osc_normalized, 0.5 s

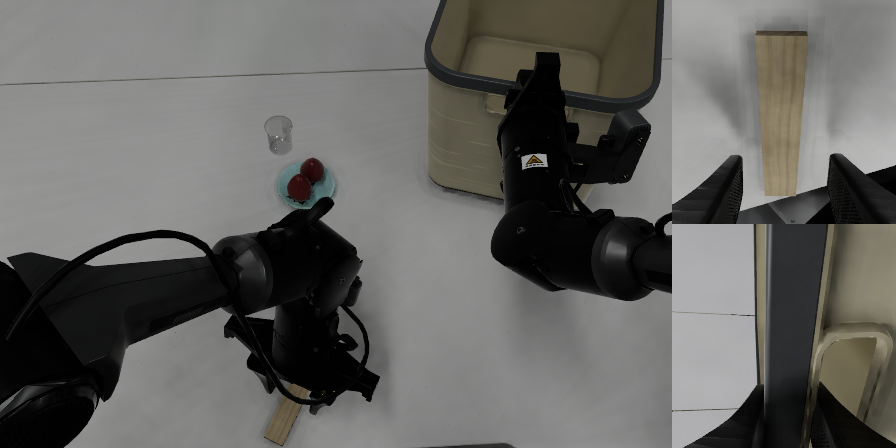R 454 -218 220, 96 -20 -18, -19 -4 -98, 21. L 197 41 36, -22 13 -97, -45 -89 -1, 47. Camera 12 6 689, 52 -2 -86, -4 -100 0

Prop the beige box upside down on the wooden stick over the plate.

[0.001, 0.106, 0.074, -0.427, 0.020, 0.376, 1.00, -0.002, 0.002, -0.077, 0.009, 0.036, 0.008, 0.77]
